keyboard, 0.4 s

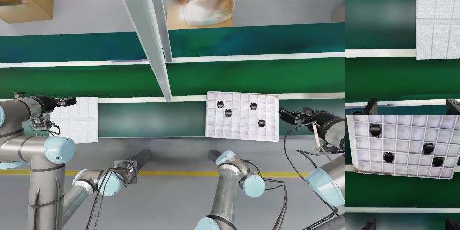R 443 558 73, -1 87 49, -100 -1 -2, 88. L -528 606 132, -10 93 37, -100 -9 -4, 87. Camera 985, -5 99 9, 100 5 0

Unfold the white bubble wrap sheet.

L> a111 f68 w18 k6 q1 j1
